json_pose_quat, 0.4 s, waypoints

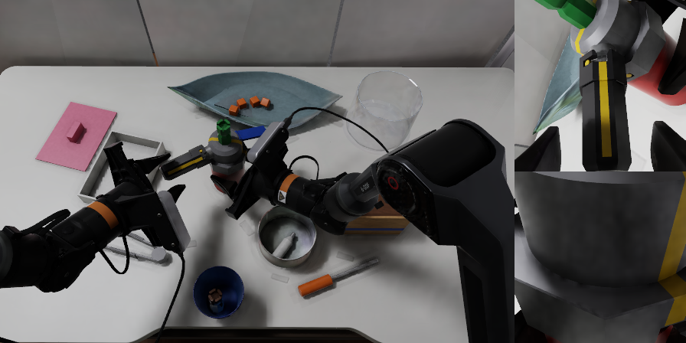R 364 29 58, 52 78 -35, 84 -55 1, 62. L 302 113 145, 77 -47 -44, -62 -34 -71, 49. Camera 0 -28 706, 48 0 -88, 1 -100 0
{"right": {"position": [0.364, 0.029, 0.058], "rotation": [0.268, -0.720, -0.392, -0.505], "gripper": 0.062}, "left": {"position": [0.302, 0.113, 0.145], "rotation": [0.095, -0.632, 0.567, -0.520], "gripper": 0.049}}

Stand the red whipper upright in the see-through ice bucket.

{"right": {"rotation": [0.267, -0.720, -0.393, -0.505], "gripper": 0.052}, "left": {"position": [0.322, 0.100, 0.133], "rotation": [0.104, -0.641, 0.560, -0.515], "gripper": 0.050}}
